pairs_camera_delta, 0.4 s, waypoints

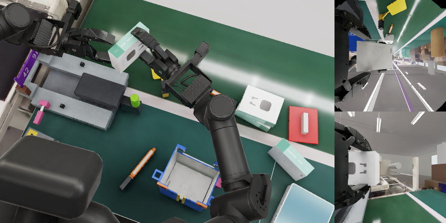R -101 -216 1077, -73 -65 20, -2 31 95, 98. L -130 -174 1062, 98 20 -5, 2 -32 -95, 108. Camera 1200, 0 -34 -94

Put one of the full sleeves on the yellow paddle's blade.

R: position x=+0 y=+0 z=+0 rotation rx=+0.0 ry=+0.0 rz=+0.0 grip=-5 | L: position x=+29 y=+5 z=-2 rotation rx=+0.2 ry=+0.2 rz=+0.1
